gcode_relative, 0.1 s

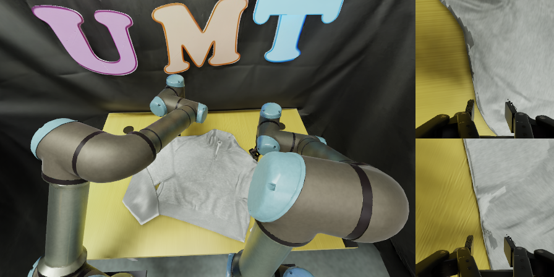R 523 -305 80, -2 -8 -100, -41 91 -6, 44. L 701 101 79, -7 5 -100, -99 12 7, 44. Camera 15 -21 901, 61 -3 -79, -4 -100 1

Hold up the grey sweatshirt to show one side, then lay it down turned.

T1 G91 G1 X1.4 Y-0.3 Z-1.1 A0.2 B-0.2 C0.9 S43.5
T2 G91 G1 X2.2 Y-0.2 Z-0.8 A-0.2 B-0.2 C0.8 S43.8
